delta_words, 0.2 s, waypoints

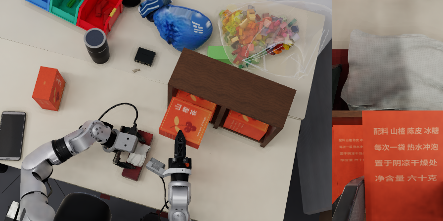R 42 1210 293, 1 1 100, 0 -100 1, 49. L -81 1348 273, 70 67 -25, -33 -1 -94, 81. Camera 1392, 0 96 29, 100 0 0

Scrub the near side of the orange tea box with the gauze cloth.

R right 12 down 2 away 27 cw 1 close 42 L left 15 up 14 away 6 tipaway 0 open 1
